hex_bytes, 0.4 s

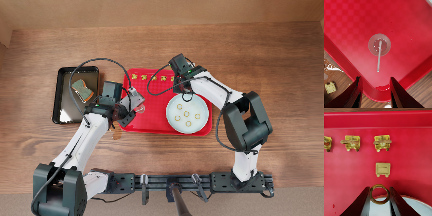R 81 869 377, 0 96 29, 100 3 -7, 24. L -143 829 256, 21 93 30, 70 7 -71, 35. Camera 928, -1 95 31, 100 1 0

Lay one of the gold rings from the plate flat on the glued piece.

7F37FC805800800800DC6800800800800800800A08
